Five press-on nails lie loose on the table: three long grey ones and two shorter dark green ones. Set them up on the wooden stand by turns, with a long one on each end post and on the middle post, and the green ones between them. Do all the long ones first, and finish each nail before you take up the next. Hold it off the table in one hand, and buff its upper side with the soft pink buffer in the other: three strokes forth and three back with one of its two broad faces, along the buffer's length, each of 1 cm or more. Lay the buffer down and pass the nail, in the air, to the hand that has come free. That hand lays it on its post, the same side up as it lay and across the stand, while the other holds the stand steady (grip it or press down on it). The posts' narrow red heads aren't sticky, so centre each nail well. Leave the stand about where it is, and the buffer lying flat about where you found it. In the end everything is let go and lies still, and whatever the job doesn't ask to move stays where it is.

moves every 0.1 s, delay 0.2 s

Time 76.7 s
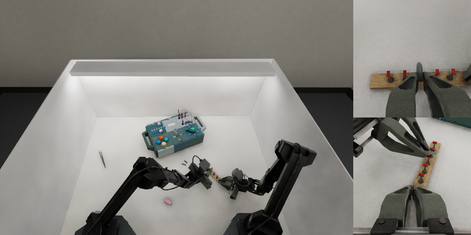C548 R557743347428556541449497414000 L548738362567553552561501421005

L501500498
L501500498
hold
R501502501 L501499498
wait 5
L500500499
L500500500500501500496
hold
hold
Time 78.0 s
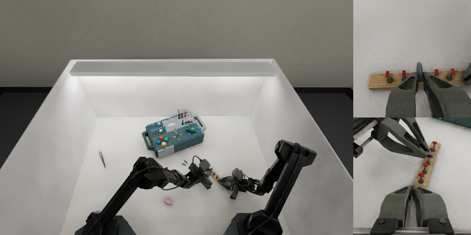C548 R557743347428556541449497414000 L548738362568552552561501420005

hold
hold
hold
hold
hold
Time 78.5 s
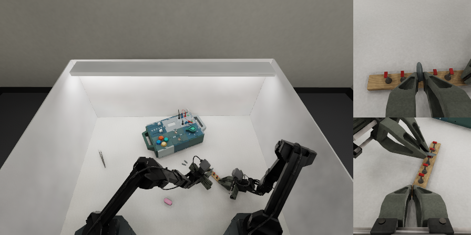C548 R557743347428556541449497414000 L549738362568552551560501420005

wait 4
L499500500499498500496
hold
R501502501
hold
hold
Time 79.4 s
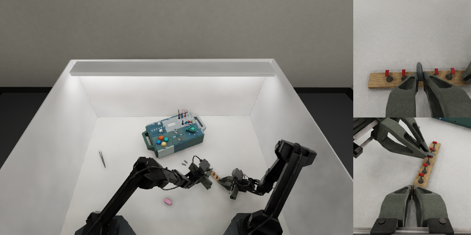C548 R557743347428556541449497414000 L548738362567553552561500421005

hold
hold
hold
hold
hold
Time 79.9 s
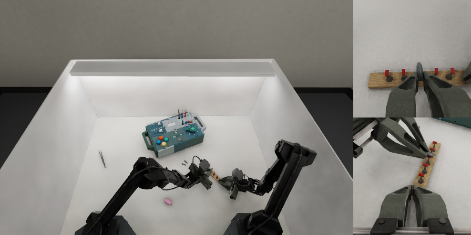C548 R557743347428556541449497414000 L548738362567553552561500421005

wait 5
L500501501
L500501501
L500503500
L500503500
L500503500
L500504500
L500505500
L500506500
L500507500
L500507500
L501507500
L500508499
L500506501
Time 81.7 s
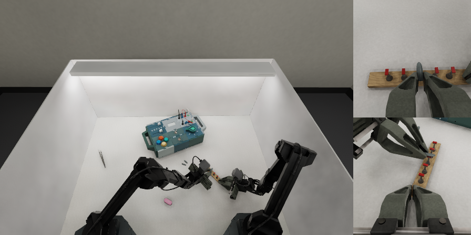C548 R557743347428556541449498414000 L548739362567553552561500421005

L501505501
L500505501
L502504500
L500505501
R501502500 L500500500
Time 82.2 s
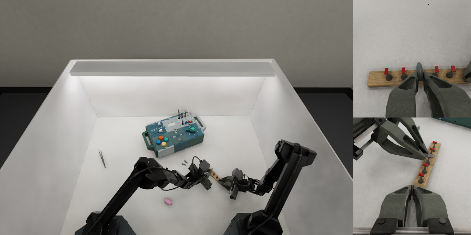C548 R557743347428556541449498414000 L548739362567553552561500421005

L500500500
L501499501
L500499500
L499497501
L498497501
L498498501
L499497500500500500514
L500497500500500499512
L499497500500500499508
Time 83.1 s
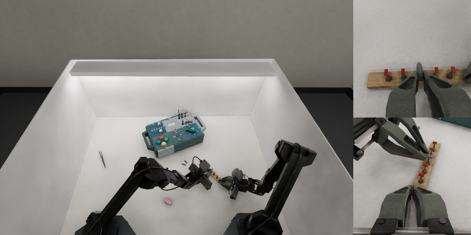C548 R557743347428556541449498414000 L548739362567553552561501420006

L500496501
L499497500
L500496501
L500496501
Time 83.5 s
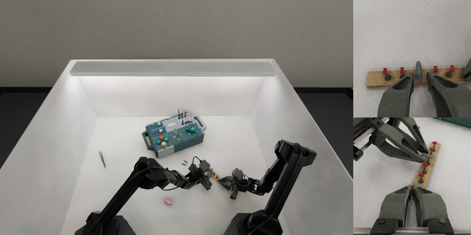C548 R557743347428556541449498414000 L548739361568553551560500420016

R501502501 L500497501
R501502501 L501497502
hold
hold
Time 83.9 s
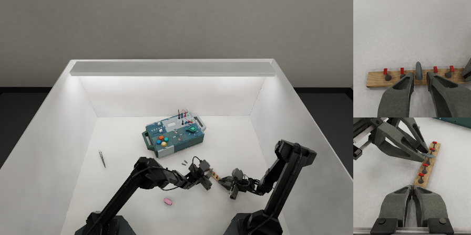C548 R557743347428556541449498414000 L548739361568553551560500420016

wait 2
R500491501 L495494497
R500480500 L490489494
R491470505501498500514 L477484485499498502509
R483467508501496500507 L465483477498496504509
R465479516501492499508 L451490466495492507520
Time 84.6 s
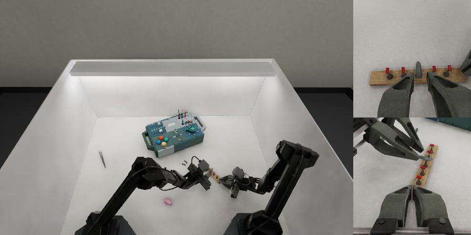C548 R557739348429557542448497415001 L546736360568553552561500421018

R453492523500489498500 L441497459493490510516
R446500529500488498511 L435503455491488512522
R446501535501489498509 L433505454490487512515
R446504535501489499508 L432507455488487511514
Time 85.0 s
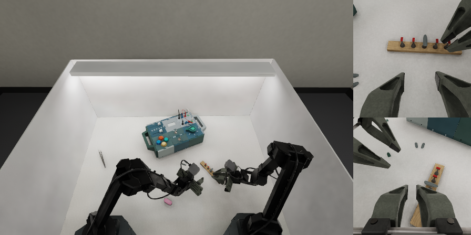C548 R545734352427559534456497410013 L528731350557560555570500428042

R446504536501489499500 L431507455488487511508
R451504533501490499500 L436508459489488510500
R455503530502491499500 L442509462489490510500
R465501523502493499500 L454514470491493508500
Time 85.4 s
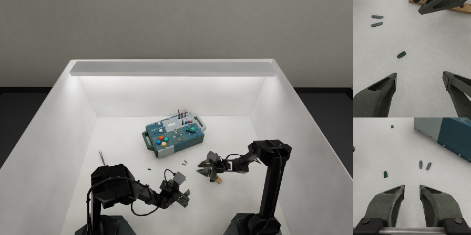C548 R527736362424561524468497405022 L506731334541573555581499441060

R473499519502494499500 L464518477493495507500
R484499512501496500500 L478521485496497505500
R492497509 L488522492498499504500
R496497507 L492519495499501505500
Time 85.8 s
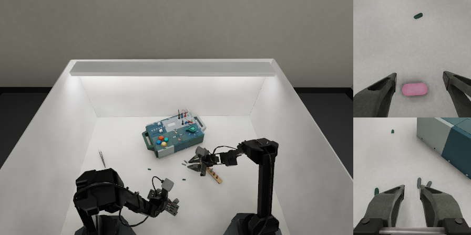C548 R516737368424562518475498403022 L493732325533579551586498449060

R497497505 L492514495499502505500
R497496505 L493510496499501504500
R497496505 L494510496499501503500
R497497504 L494510496499501504500
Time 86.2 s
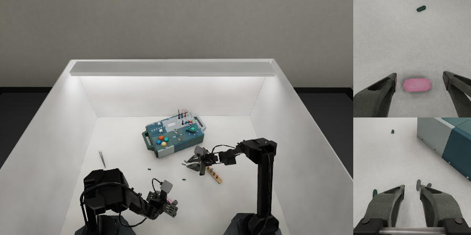C548 R515737369424562517477498403022 L492736324532580551587498450060

R498498502 L493510496499501504500
R498499501 L495507496499501503500
L496505497
L498503498
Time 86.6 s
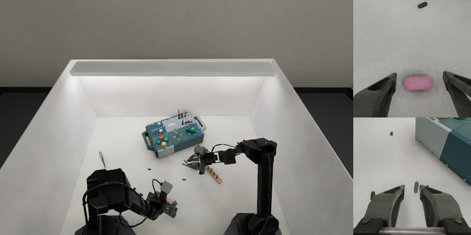C548 R515737370423561518476498403022 L491737324530581551587499450060

hold
hold
hold
hold
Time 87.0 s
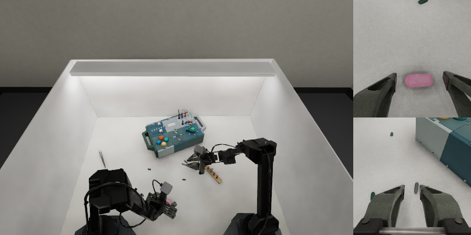C548 R514737370423561517477498403022 L490738323530581550586500450060

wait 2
L500507500
L500515501
L501516501
L503514502
L504507502
L505502503
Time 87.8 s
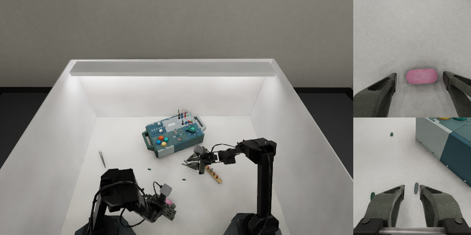C548 R514737370423561517477498403022 L489743322528582549586501449060

L507499503
L506498503
L506498503
L507498503
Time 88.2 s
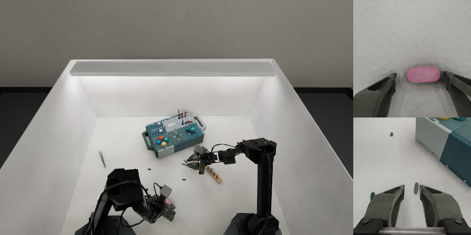C548 R514737370423561517477498403022 L489745322528582549585502448060

L504499503
L502499502
hold
hold
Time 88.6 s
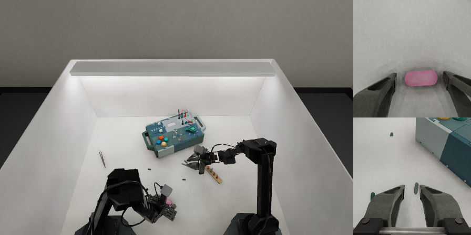C548 R514737370423561517477498403022 L490745323529582550586501449060

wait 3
L500500500500500500460
L501499500500500500460
L500500500500500500460
L500500500500500500465
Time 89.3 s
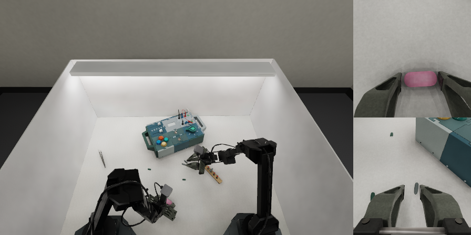C548 R514737370423561517477498403022 L490745323529581550586500449041

L499500500500500500465
L499500500500500500465
L500492502
L500483503
R500501500 L505482519502506498490
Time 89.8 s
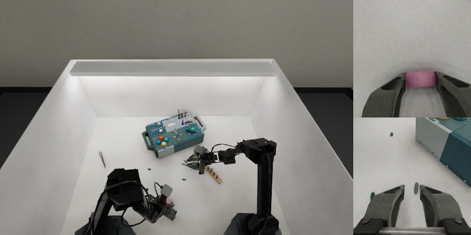C548 R514737370423561517477498403022 L490744323530581550586500449036

R500502501 L507486534503511497490
R500502501501501500500 L508492545505513497490
R500501502 L511494548505515496490
R500502502 L514496547505516495490
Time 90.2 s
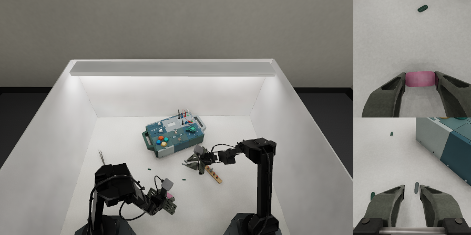C548 R514737370423561517476498403022 L492739331535580549581500442036

R499502500 L513498546505517496490
R499502501 L513498546505517496490
R500502501500501500500 L513497546505517495490
R499505501 L512497546505517495490
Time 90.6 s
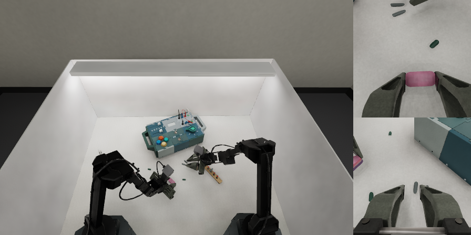C548 R514738370423561518475498403022 L496738348548574547570500429036

R500507502 L513497545505517496490
R499510501 L509498530504512497490
R500513501 L505499514503507499490
R499508502 L504499503501503500490
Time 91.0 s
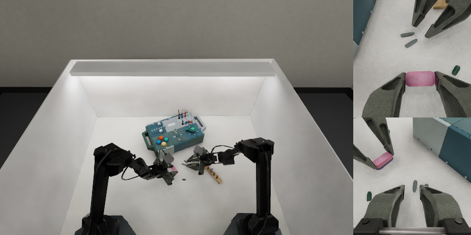C548 R514740371423561519474498403022 L499737364560569541556500417036

R498503501 L504498501
L503498501
L503497502
L502498502
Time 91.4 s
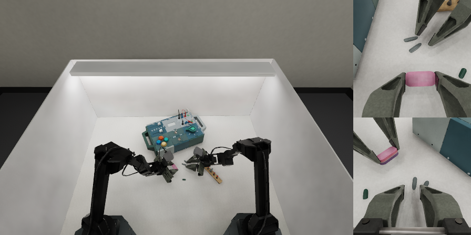C548 R514743371423561519474498403022 L499737366562568539553500415036

hold
hold
hold
hold
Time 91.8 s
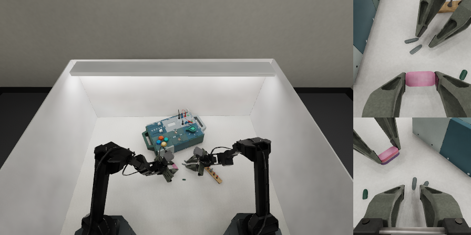C548 R514743371423561519474498403022 L500737366562568539553501415036

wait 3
R499500502500501500500
R498501503500503500500
R496503504500503500500
R495505503500503500500
R497506503
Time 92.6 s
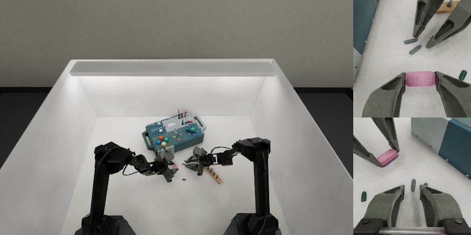C548 R514742372423561520473498404022 L500737366562568539553501415036

R498506502
R500505501
R501503500
R500502499
